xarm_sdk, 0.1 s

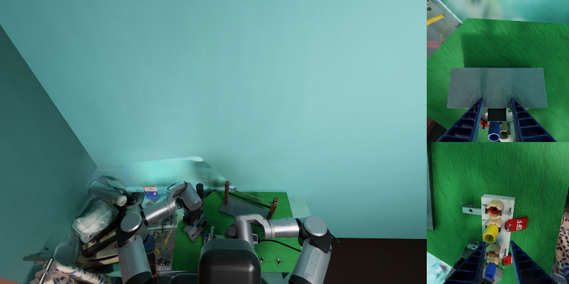R 309 -60 178, 21 6 -98, -98 7 -21, 35. L 412 132 163, 3 3 -100, 78 -62 0, 39. Camera -65 0 1267, 71 3 -71, 2 -100 -2
right.set_servo_cartesian([309.3, -60.1, 177.5, -167.9, 4.0, -93.2])
right.set_gripper_position(286)
left.set_servo_cartesian([411.9, 132.0, 162.8, 180.0, -2.3, 51.5])
left.set_gripper_position(323)

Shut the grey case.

right.set_servo_cartesian([300.6, -82.0, 175.0, -165.3, 2.6, -83.5])
right.set_gripper_position(294)
left.set_servo_cartesian([399.6, 117.4, 150.6, 180.1, -2.1, 51.1])
left.set_gripper_position(326)
